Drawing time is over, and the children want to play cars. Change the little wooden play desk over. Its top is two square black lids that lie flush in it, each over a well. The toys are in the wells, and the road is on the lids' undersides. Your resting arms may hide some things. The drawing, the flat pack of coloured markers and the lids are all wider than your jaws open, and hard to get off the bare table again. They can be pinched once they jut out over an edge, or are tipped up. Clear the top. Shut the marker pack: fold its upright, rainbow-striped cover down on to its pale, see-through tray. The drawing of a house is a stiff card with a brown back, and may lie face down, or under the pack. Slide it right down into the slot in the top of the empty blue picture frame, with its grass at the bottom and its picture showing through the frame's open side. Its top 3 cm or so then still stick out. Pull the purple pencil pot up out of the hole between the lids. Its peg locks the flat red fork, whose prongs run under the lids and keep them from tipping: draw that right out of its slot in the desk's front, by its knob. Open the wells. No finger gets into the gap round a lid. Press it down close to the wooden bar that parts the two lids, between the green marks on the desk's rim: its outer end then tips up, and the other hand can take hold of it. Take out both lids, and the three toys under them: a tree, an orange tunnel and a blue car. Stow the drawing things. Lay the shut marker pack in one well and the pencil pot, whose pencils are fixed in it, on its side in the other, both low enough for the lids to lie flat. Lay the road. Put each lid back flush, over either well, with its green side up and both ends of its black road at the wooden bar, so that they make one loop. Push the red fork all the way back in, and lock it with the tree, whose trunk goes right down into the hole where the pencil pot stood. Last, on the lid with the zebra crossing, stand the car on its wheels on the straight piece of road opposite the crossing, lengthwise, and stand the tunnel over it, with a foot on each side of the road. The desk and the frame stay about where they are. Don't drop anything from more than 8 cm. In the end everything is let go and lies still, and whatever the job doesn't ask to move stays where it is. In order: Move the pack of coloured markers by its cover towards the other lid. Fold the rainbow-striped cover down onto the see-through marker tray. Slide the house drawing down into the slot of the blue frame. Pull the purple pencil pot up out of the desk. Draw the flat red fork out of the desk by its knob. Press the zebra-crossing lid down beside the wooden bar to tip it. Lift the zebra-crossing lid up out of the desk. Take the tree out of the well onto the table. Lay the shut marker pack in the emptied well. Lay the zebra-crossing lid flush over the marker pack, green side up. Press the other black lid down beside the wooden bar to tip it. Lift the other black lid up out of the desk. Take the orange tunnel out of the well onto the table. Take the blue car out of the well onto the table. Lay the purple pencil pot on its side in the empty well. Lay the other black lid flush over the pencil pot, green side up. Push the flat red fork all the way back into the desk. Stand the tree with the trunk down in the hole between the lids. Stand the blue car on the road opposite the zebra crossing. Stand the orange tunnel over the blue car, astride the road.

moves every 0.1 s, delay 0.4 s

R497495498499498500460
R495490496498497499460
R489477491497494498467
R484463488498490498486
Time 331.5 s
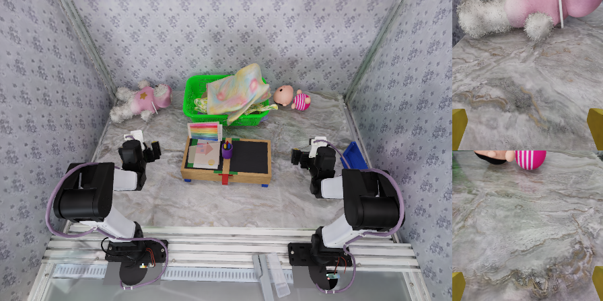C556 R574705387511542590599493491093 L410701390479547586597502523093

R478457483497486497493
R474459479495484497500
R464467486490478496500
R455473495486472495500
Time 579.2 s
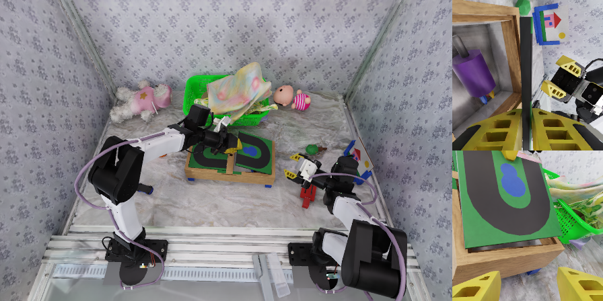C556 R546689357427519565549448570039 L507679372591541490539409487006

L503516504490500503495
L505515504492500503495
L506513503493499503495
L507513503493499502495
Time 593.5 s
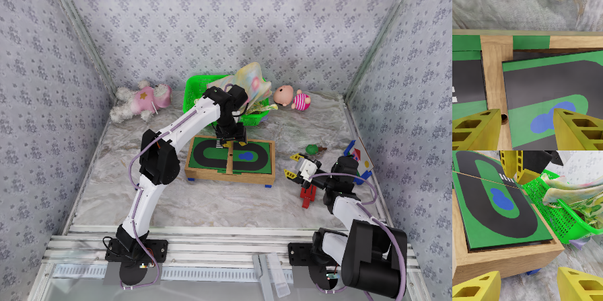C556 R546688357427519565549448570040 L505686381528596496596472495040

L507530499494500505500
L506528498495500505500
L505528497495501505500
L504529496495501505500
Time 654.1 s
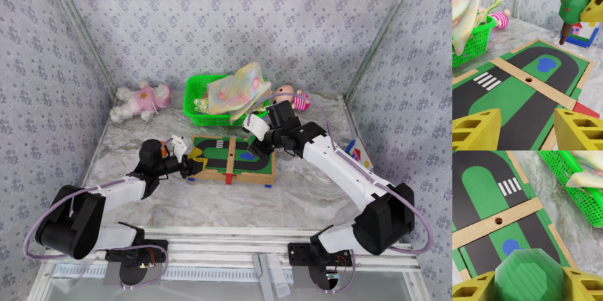C556 R512673369454573551555479581042 L474682363586529542548482414040

R481479511507500514490
R484478510508500511490
R486478508507499510490
R487480508507499509490
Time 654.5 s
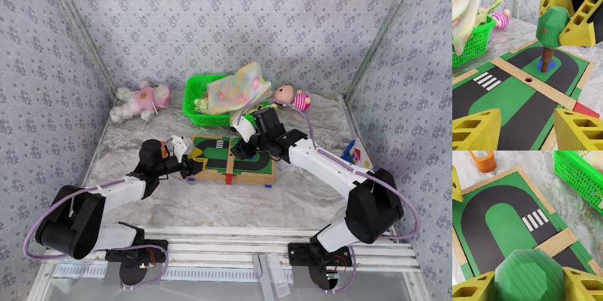C556 R500678371442566548560495580042 L474682363586529542548482414040

R488482507506499508490
R488482506506499508490
R489483506506499507490
R491486505505499505490
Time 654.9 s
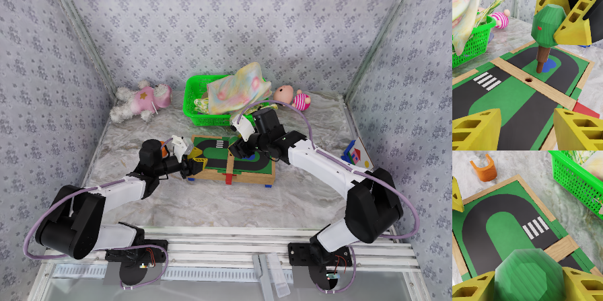C556 R498677372440563549561496579042 L474682363586529542548482414040

R494489504504499504490
R497493503503500502490
R499496502
R500498501
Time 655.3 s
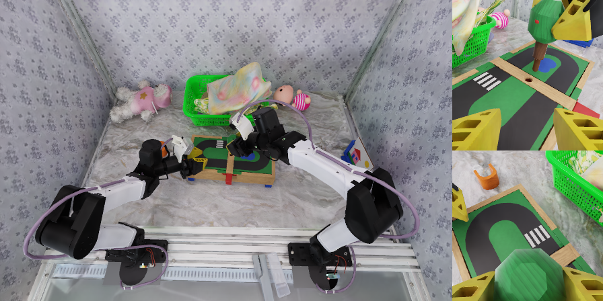C556 R496675373437559550561497579042 L474682363586529542548482414040

hold
hold
hold
R501502500 L505501498503499502500
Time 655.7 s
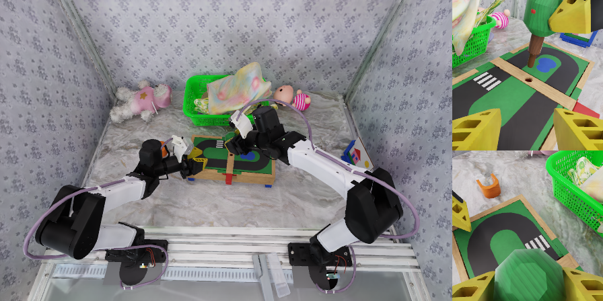C556 R495673374435556552560496580042 L474682363586529542548482414040

R501503500 L509502497507498504500
R501506500498500499490 L517504493515497508500
R501509501 L526503489523496511500
R501511501497500498490 L527496488530494511500
R501514501497500498490 L523489490534492510500
R501514501497500498490 L514484497531490507500
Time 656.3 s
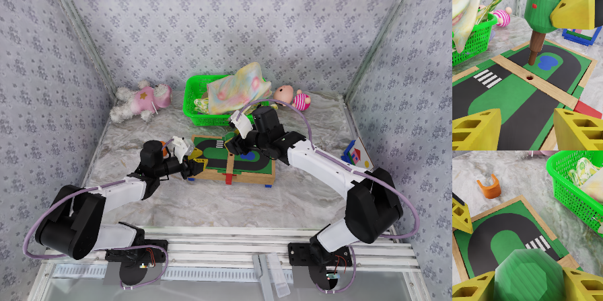C556 R495673373435556552560496580042 L475684362585531543550483415040

R501513500 L508480501527490505500
R501511500 L502480507520491502500
R501510500 L500482507515494500500
R500508501 L499484506511496498500
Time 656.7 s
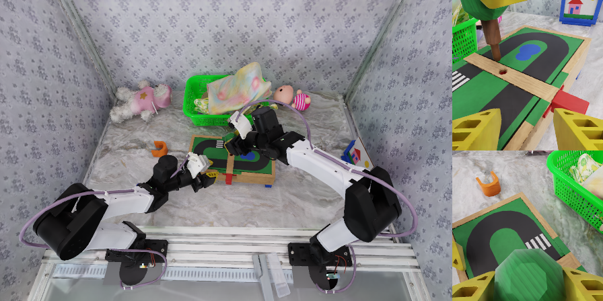C556 R495674374436557551560497580042 L484689353581533548549506413040

R500506501 L501486503508498498500
R500505501 L502488501507499498500
R500505501 L503488500506500498500
R500505501 L503489500505500498500
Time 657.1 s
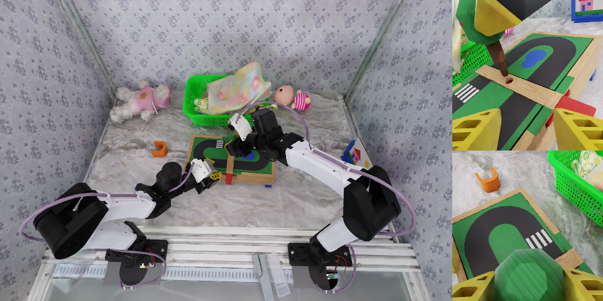C556 R495677373436558550560497580042 L486687353576528558554521419040

R501505500 L502493500504500499500
R501503500 L501496500
L501498499
hold
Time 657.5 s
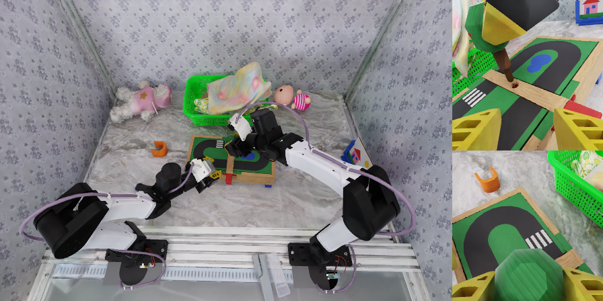C556 R495677374436558550560497580042 L486686354576525560555524420040

hold
hold
hold
R500500501
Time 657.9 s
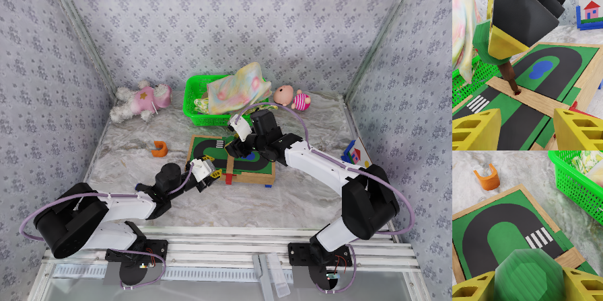C556 R495678373436559550560497580042 L486684354576523561556526421040

R500501501500500499490
R501501502
R501501502501500498490
R501500502
hold
R501499502
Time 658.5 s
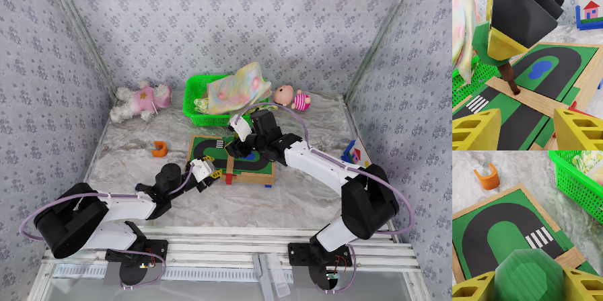C556 R495679373436559550560498580042 L486684354576523561556526421040

R501498502
R501498502
R501498502
R501498502
R501498502
R501498502
R501498502
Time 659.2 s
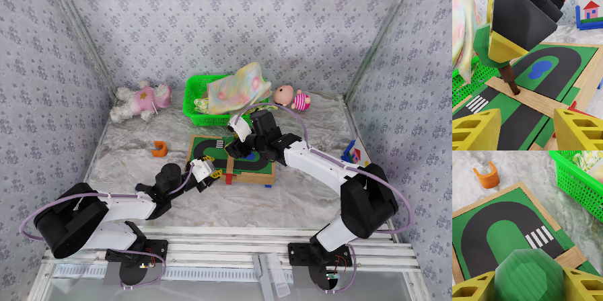C556 R495679373437559549560498580042 L486684354576523561556526421040

R501498502
R501499501
hold
hold
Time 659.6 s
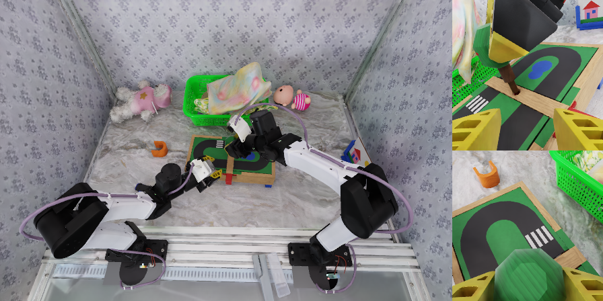C556 R495679374436559549559497580042 L486684354576523561556526421040

hold
hold
hold
hold
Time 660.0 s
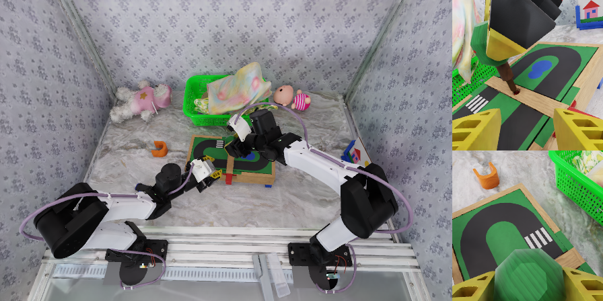C556 R495679374437559550560496580042 L486684354576523561556526421040

R500501500
R500503500
R500504500
R500506500
R500507500
R500509500
R500510500
R500511500
R500512500
R500513499
R500513499
R500513500
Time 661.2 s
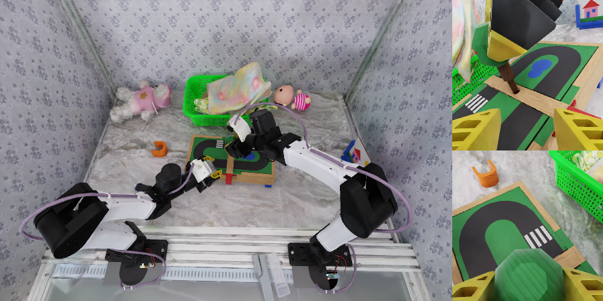C556 R495679374437560549560497580042 L486684354576523561556526421040

R500512500
R500513500
R500513500
R500513500
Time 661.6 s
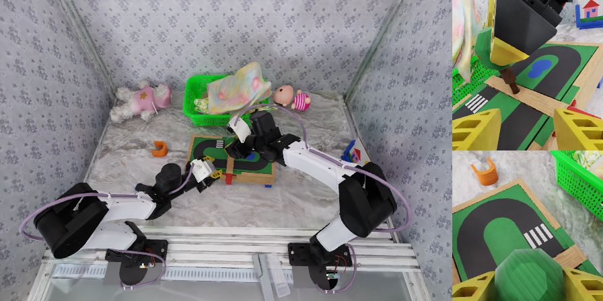C556 R495681374437560549560497580042 L486684354576523561556526421040

R500512500
R500512499
R500512499
R500512499
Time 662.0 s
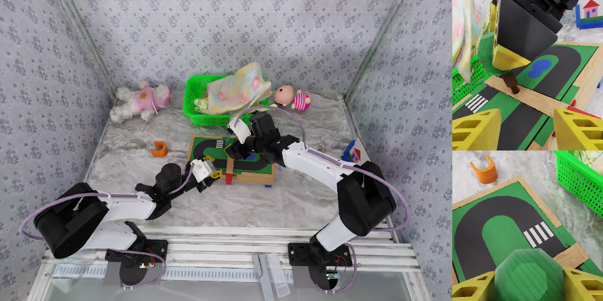C556 R495683374437560549560497580042 L486684354576523561556526421040

R500512500
R500513500
R500513500
R500513499
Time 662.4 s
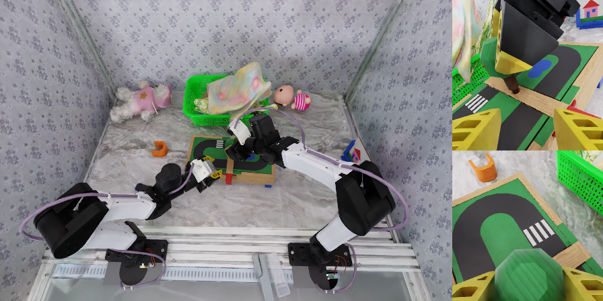C556 R495684374437560549560497580042 L486684354576523561556526421040

R500512499
R500510499
R500511500
R500510500
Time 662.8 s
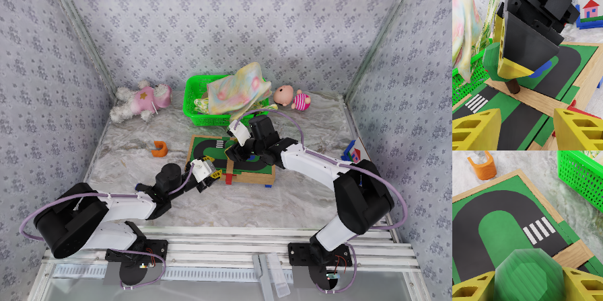C556 R495686374437560549560497580042 L486684354576523561556526421040

R500509500
R500510500
R500510500
R500510500
R500510500
R500510500
R500510500
R500510500
R500509500
R500508500
R500507500
R500506500
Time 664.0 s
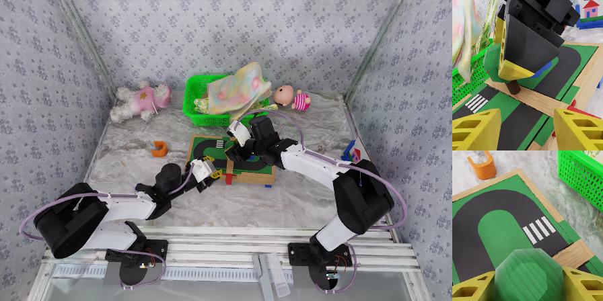C556 R495686374437560549560497580042 L486684354576523561556526421040

R500506499
R499506499
R499506500
R499506500
R499506500
R500507501
R500506501
R500506501
R501505501
R501504501
R501504500
R501504499
R501504499
R501503498
R500503498
R500502498
R500502498
R500502498
R499502498
R499502498
R499501499
R498501499
R498501500
R498501500
R498501501
R498502501
R498502501
R499502502
R499503502
R500503502
R500503502
R500503502
R501503502
R501504502
R502504502
R502503501
R501502500
R501501499
hold
R502501499
R502500498
R502500498
R502499498
R502499498
R502498497
R501498497
R501498497
R501498497
R500498497
R500498497
R500498497
R499498497
R499498497
R498498497
R498498498
R498497498
R498497498
R498497499
R498496499
R498496500
R498496500
R498496501
R498496501
R498496502
R499496502
R499496502
R500496502
R500497502
R500497502
R501498502
R501498502
R502499502
R502499502
R502500502
R502500501
R502501500
R502501499
R502502499
R502502498
R502503498
R503504498
R503504498
R503504498
R503503497
R502503497
R502503497
R502502496
R501502496
R501502496
R500502497
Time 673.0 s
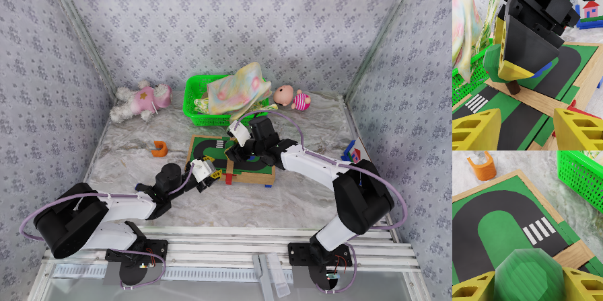C556 R495686374437559550560496580042 L486684354576523561556526421040

R500503497
R500502497
R499502497
R499503497
R499502498
R499502498
R498502499
R498502499
R498502499
R498502500
R499501500
R499501501
R499502501
R499502501
R500502502
R500502502
R500502502
R501503502
R501503502
R502502502
R502502502
R502503502
R503503501
R503503500
R502503499
R502503499
R502503499
R502504498
R503504498
R503503497
R502502497
R502501496
R502501496
R502501496
R502500496
R502500496
R501500496
R501500496
R501500496
R500501496
R500501496
R499501496
R499501497
R499500497
R499500498
R498501498
R498501498
R498501499
R498501499
R498501500
R499502500
R499502501
R499502501
R499502501
R500502501
R500502502
R500500500
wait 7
R500500500500500500529 L496498500499500501540
R500500500500500500529 L493495500498499501540
R500500500500500500526 L485491498495497503529
R501497499 L478490497493496506509
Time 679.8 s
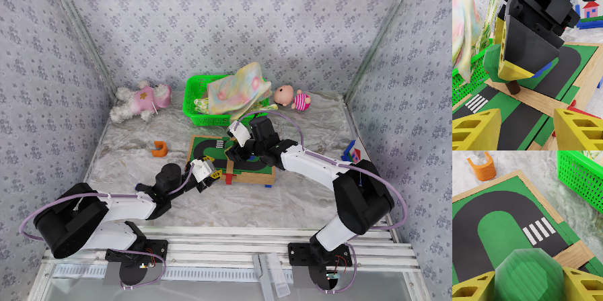C556 R495686374437559550560496580042 L486684354576523561556526421040

R507490496 L472492495491495508500
R513485493 L470495493489494509500
R522475486 L467505489485494511500
R530466480 L465512487483493513500
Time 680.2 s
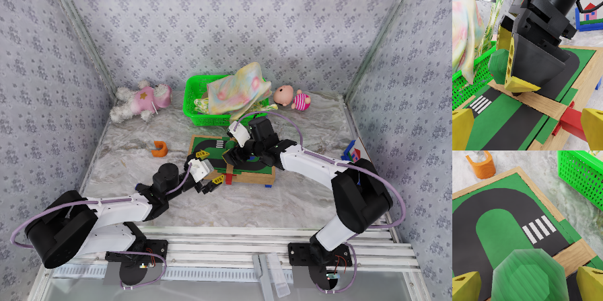C556 R495687374437560549560497580069 L484681352575523561556526421085

R542464478499504499500 L460529495475489518500
R549469478497507498500 L457542503468485522500
R561480481494515497500 L450553508460481526500
R571488483493521497500 L444559506456478528500
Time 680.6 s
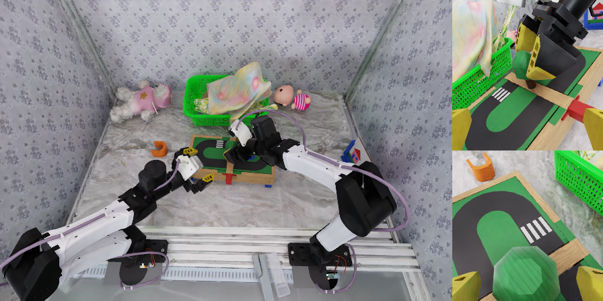C556 R497683374437558552561495579069 L475674350571528565560524424087

R578495482492527497500 L438557496454477529500
R582499480491530497500 L435550485453477528500
R582502474491532497500 L432539474453477527500
R581504470491534498500 L432530466452476526500
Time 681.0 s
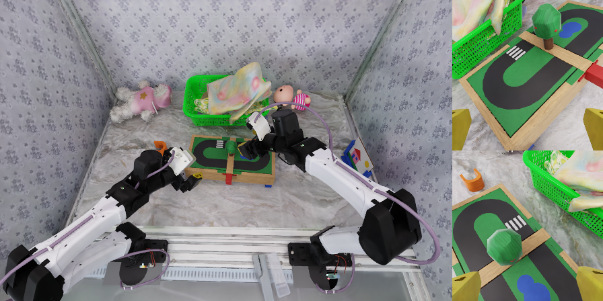C556 R512669371442555560569494572069 L464679353554556564567517428087

R578508463491535498500 L433521455450477525500
R576510459491535499500 L434513447448478524500
R563513461491530499500 L438505447448480522500
R550515465492525500500 L443498449448481520500
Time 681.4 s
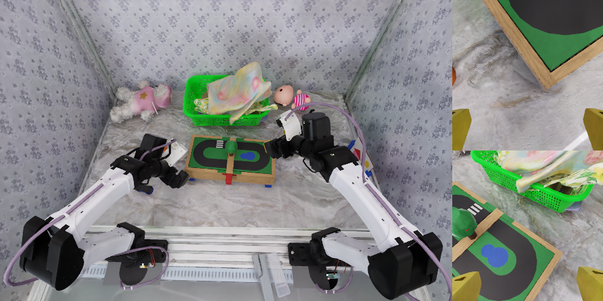C556 R535664368463556574587494549069 L448691356521589541579509439087

R529517475492515500500 L454506471453485516500
R516517483492509500500 L462514491458488512500
R509514488494505500500 L471518500467491509500
R506512490495504500500 L477517501473494507500
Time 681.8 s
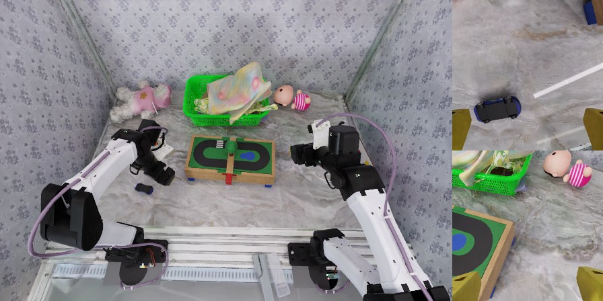C556 R556661360488557581598494518069 L432694352496600503589505455087

R505510491496503500500 L485506490480497505500
R505510491496503500500 L489498483484498504500
R504508492497503500500 L491494477486498503500
R503504494 L492494477486498503500
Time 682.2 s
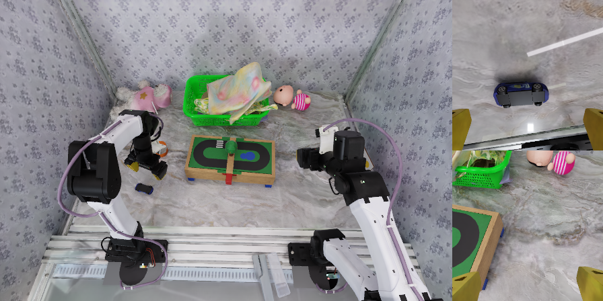C556 R560663357494560580599495511069 L422701358487595471594502465087

R502501497 L492494478487498502500
L492494478487498502500
L494495480488499502500
L496496482489499502500
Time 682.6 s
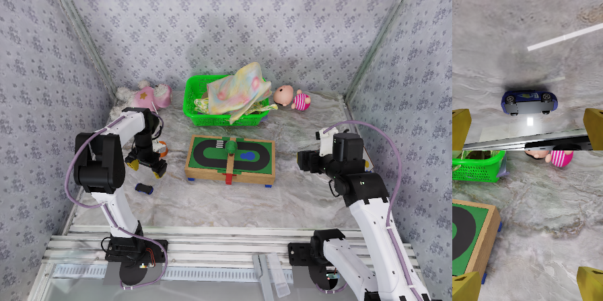C556 R561666355496562578599495509069 L421703360486593468594503466087

L499496485492500501500
L499496489494500501500
L500497492496500500500
L500498496
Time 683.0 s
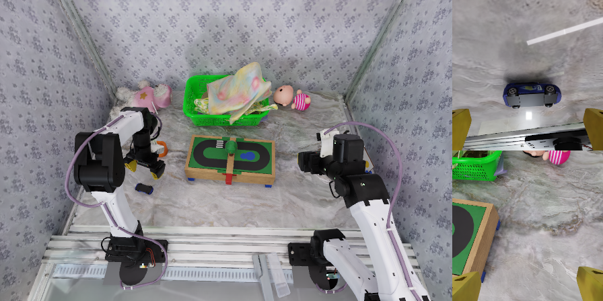C556 R562666355497563578600495508069 L419703358485592463594502467087

hold
hold
hold
hold
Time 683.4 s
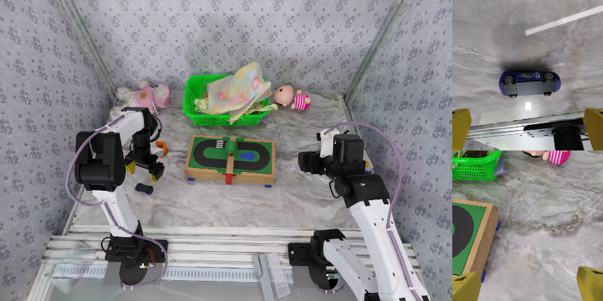C556 R562666355497563578600495508069 L419702355484589457594501466087

L500507498501497500500
L499514495501494500500
L498522491501492499500
L498527490502491499500
L500527493503492499500
L502524498505495498500
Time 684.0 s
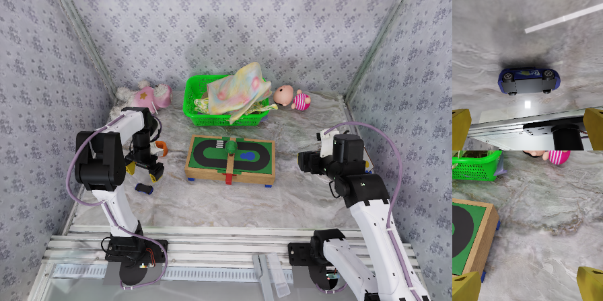C556 R562666355497563578600495508069 L419702355484588456594501467087

L503521500505497498500
L503519500505498497500
L503517500504498497500
L504515500504498497500
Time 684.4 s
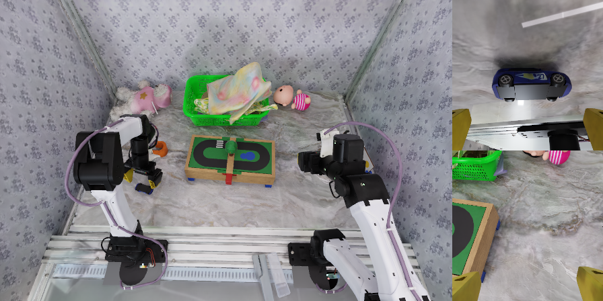C556 R562666355497563578600495508069 L416708350485587453596502474087

L504514500504499497500
L504515499503499498500
L504514499503499498500
L504511500503499497500
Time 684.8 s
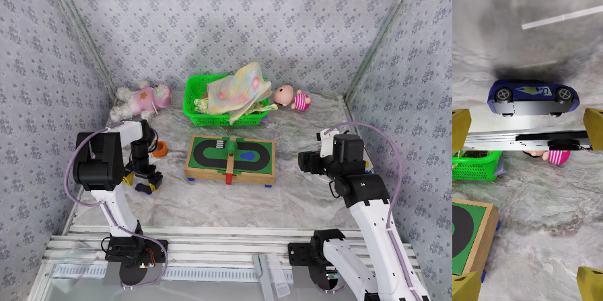C556 R562666355497563578600495508069 L416711349486587454597503475087

L504509501503499497500
L504508501503499497500
L504508500502499497500
L504507500502499497500
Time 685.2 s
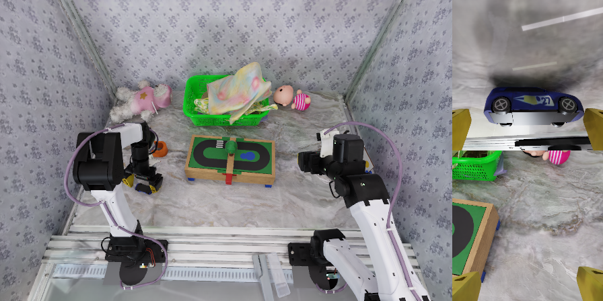C556 R562666355497563578600495508069 L416714349486588454597503475087

L504505500
L503503501
L502502501
hold
